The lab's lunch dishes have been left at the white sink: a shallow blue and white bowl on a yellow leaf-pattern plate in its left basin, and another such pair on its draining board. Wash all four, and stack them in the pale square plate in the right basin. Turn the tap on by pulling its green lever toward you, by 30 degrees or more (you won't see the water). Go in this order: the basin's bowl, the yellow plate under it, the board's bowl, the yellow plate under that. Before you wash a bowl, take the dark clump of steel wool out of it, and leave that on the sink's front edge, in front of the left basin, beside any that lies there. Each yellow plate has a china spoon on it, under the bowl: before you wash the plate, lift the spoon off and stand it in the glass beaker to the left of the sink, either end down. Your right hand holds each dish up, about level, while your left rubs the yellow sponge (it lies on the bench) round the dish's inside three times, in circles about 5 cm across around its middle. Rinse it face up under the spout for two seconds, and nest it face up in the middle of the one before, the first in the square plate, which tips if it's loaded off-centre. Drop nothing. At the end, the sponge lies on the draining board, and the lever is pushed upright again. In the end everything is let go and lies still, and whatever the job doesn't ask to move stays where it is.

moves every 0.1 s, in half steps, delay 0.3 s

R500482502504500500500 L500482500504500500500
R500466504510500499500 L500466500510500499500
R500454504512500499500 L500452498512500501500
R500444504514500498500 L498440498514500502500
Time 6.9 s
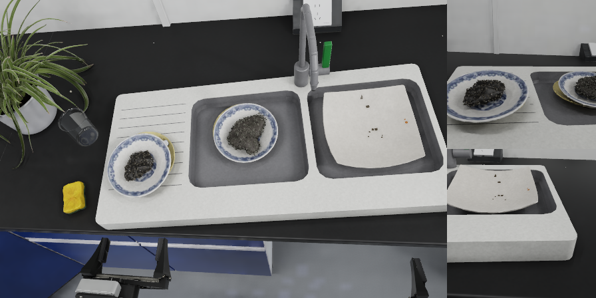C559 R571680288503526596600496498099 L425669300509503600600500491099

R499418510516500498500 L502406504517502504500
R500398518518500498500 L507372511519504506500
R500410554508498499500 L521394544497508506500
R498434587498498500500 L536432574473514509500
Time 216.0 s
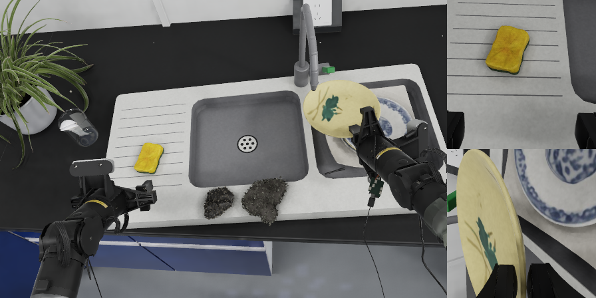C559 R541675355481558579514582444005 L421663327502573569600499498069

R548546497482512498495 L488512517501502510500
R521534494486506500495 L488512517501502510500
R509524493490502499495 L491510513501500508500
R503518492492500499495 L493506507
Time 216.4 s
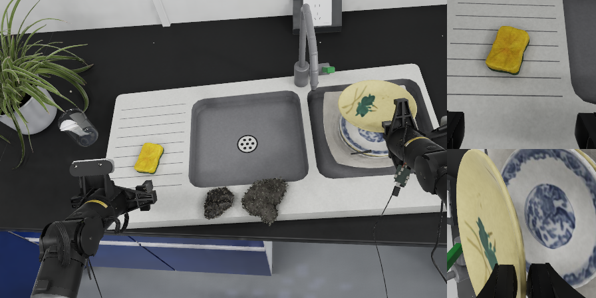C559 R559678357494566575506575434005 L421663327502572569600500498069

R501514492492500499495 L496504504
R501514492492500499495 L498504504
R501514492492500499495 L498504504
R501516490492500499495 L500504504
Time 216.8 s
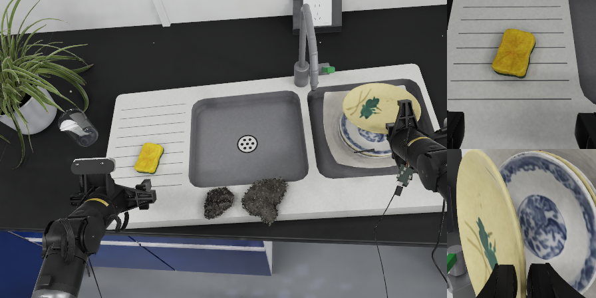C559 R561680358496568573505574433005 L419664328499572569600504497069

R501516490492500499495 L500504504
R501516490492500499495 L501504506
R501516490492500499495 L499504506
R501516490492500499495 L498504504
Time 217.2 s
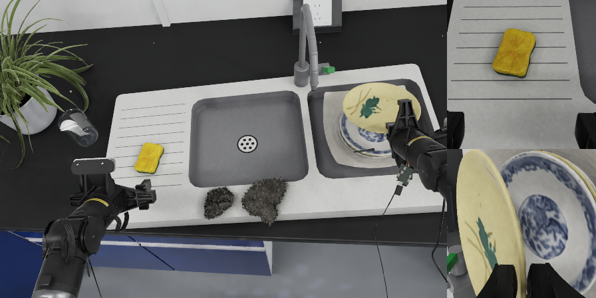C559 R561680358496568574505574433005 L419664328499572569600504498069

R501514492494500499495 L498504504
R501512494 L498504504
R500508496 L498504504
R500506496 L498502504
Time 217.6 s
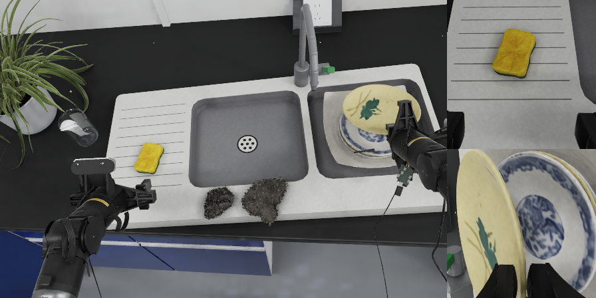C559 R561680357496569572505573431005 L419664328499572569600504498069

R500508496 L498502504
R500508496
R500506496
R500508496
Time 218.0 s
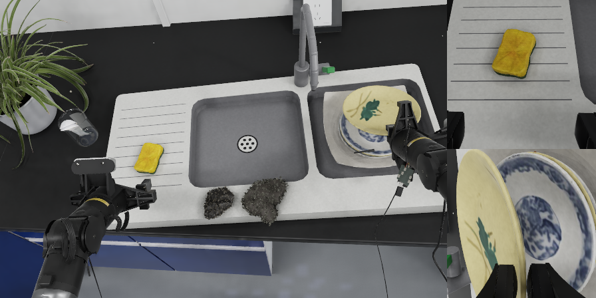C559 R561681357496569572505572431005 L419664329499572569600504498069

R500508496
R500506496
R500506496
R500508496
R500508496
R500506496
R499520494
R497534492496500500495
R495548492
R491552495498498500495
R489544495
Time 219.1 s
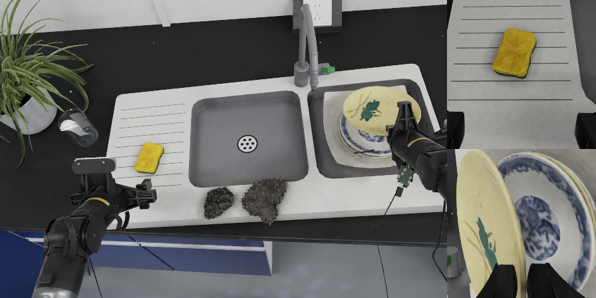C559 R561682357496570572505572431005 L419665329499572569600504498069

R487536495
R491540487486498500509
R494544479474498499500
R493542473464498498514
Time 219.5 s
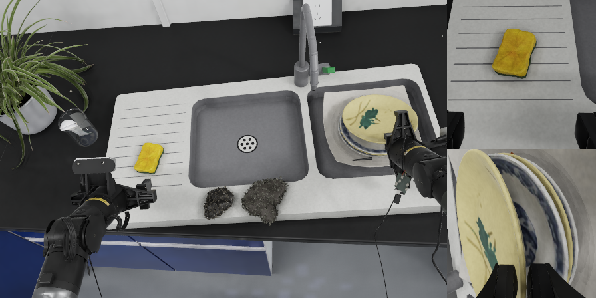C559 R561688356496570571505571430005 L419665329499572569600504498069

R494542466455498497505
R494540466457498497500
R494534468464498498500
R496522460474498499510
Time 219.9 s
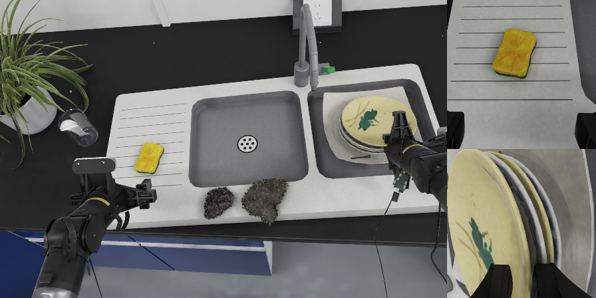C559 R561690356496575566506566425013 L419665329499572569600504498069

R496512448482498500510
R492488447495488492514
R486462447509476487510
R478442466527458473505
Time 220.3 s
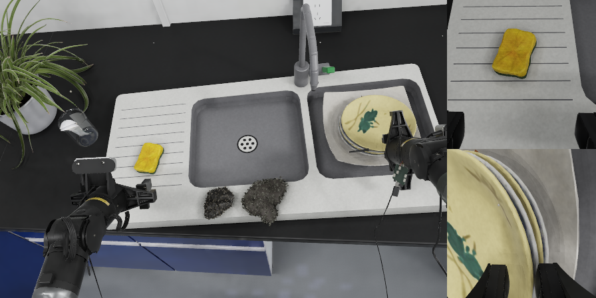C559 R561692353497583556507556417018 L419665329499572569600504498069

R470434485540444461500
R461450512545438451500
R457468533546438445500
R453484562548444440500
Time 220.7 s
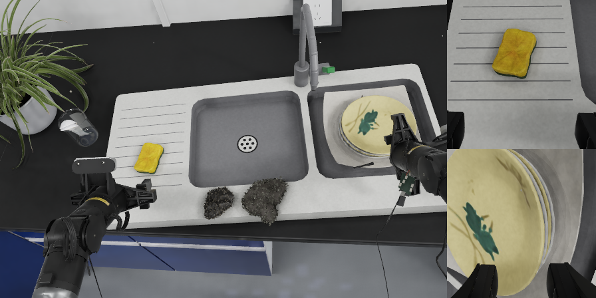C559 R560684349496578562518562423030 L419665329499572569600504498069

R449492584551446436500
R446506597551452434507
R445508601553456430507
R447504600555464432506
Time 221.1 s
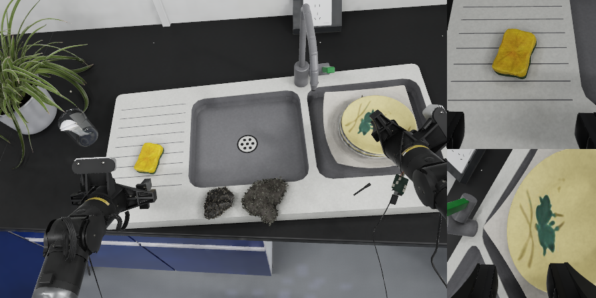C559 R554674357490556582562568461030 L419664329499572569600504498069

R447498600557468431500
R447490599555474432500
R448484594555478432500
R456482571544484445500
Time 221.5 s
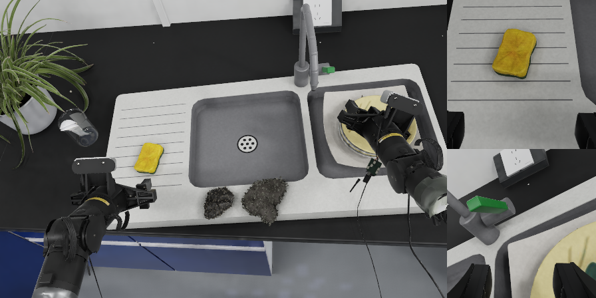C559 R546676374484536592590544498038 L419664329499572569600504498069

R466480552536490460500
R479478525522494479500
R487474508513496492500
R492474499508498501500
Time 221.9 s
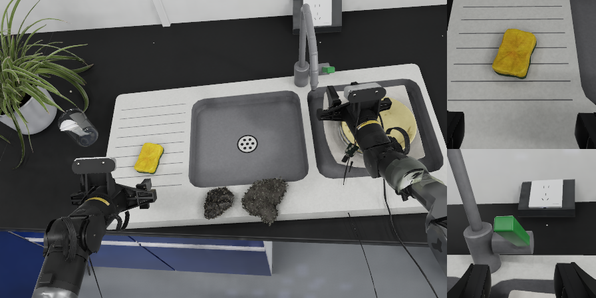C559 R538678390480519596598508518038 L419664329499572569600504498069

R494472497508498503500
R494474497506500503500
R494476497506500503500
R496476496506500503500
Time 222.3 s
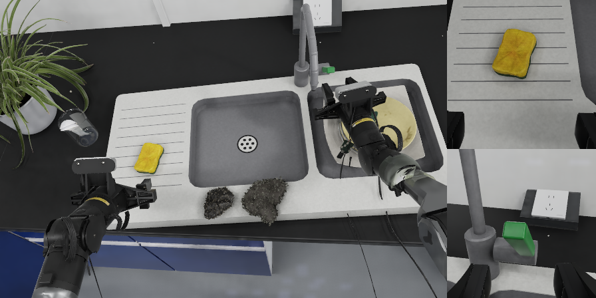C559 R536679392479515597598500521038 L419664329499572569600504498069

R495476494504500504500
R493476495504500504500
R495476494504500504500
R495476494504500504500
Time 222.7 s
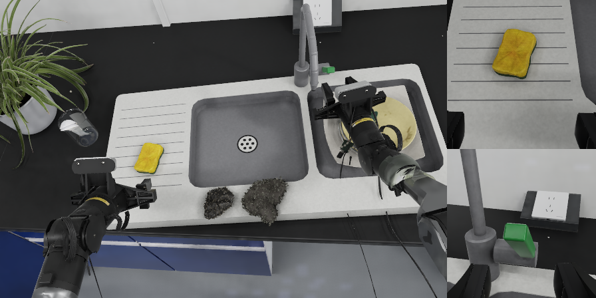C559 R536678392479515597598499521038 L419664329499572569600504498069

R495476494504500504500
R495476494504500504500
R496476496504500504500
R496478496504500504500
R496480496504500504500
R496480496
R498480496
R498480496
R498478496
R498480496
R498480496
R498480496
R498480496
R498480496
R498482496
R500490498
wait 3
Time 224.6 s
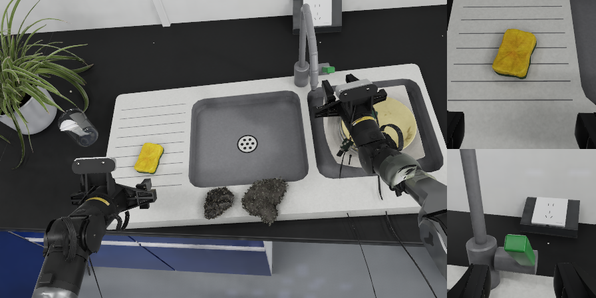C559 R536676392479513597598500521038 L419664329499572569600504498069

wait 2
R497510510
R494516523
R491516543
R489516560
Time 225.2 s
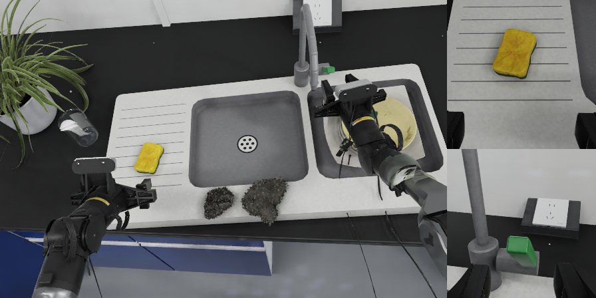C559 R536676392479512597598500521038 L419664329499572569600504498069

R488518556
R489518545496498498500
R493516527496498498477
R497512512496498498477
